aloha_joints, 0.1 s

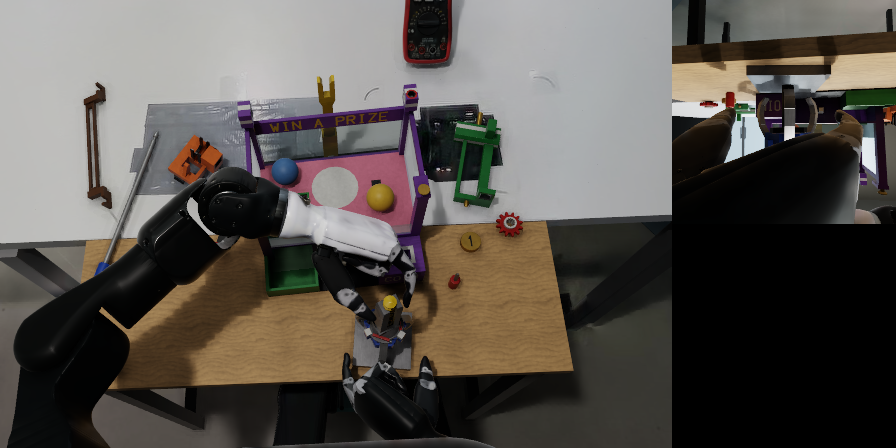R joints -26 -35 73 -39 -128 -8 42, 311 -55 49, 86 -9 -51, 10 99 1, 90, tips -5 63 170, -5 167 175, -16 97 119, -34 98 119, -51 98 109. L joints -69 24 -57 26 -26 -25 -50, 348 -54 161, -75 -33 -57, 32 -94 12, 35, tips -14 91 170, -15 149 177, 1 103 122, 22 107 121, 38 110 118. Camera 149 -7 872, 40 1 -92, -3 -100 -3
[-1.203, 0.413, -0.996, 0.453, -0.452, -0.442, -0.878, 0.37, -0.014, 0.091, 0.170, -0.015, 0.149, 0.177, 0.001, 0.103, 0.122, 0.022, 0.107, 0.121, 0.038, 0.110, 0.118, -0.462, -0.609, 1.274, -0.673, -2.236, -0.139, 0.726, 0.95, -0.005, 0.063, 0.170, -0.005, 0.167, 0.175, -0.016, 0.097, 0.119, -0.034, 0.098, 0.119, -0.051, 0.098, 0.109]

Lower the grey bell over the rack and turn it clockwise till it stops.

[-1.203, 0.413, -0.996, 0.453, -0.452, -0.442, -0.878, 0.44, -0.014, 0.091, 0.170, -0.015, 0.149, 0.177, 0.001, 0.103, 0.121, 0.022, 0.107, 0.121, 0.038, 0.110, 0.118, -0.462, -0.609, 1.274, -0.673, -2.236, -0.139, 0.726, 1.00, -0.005, 0.063, 0.170, -0.005, 0.167, 0.175, -0.016, 0.097, 0.119, -0.034, 0.098, 0.119, -0.051, 0.098, 0.109]
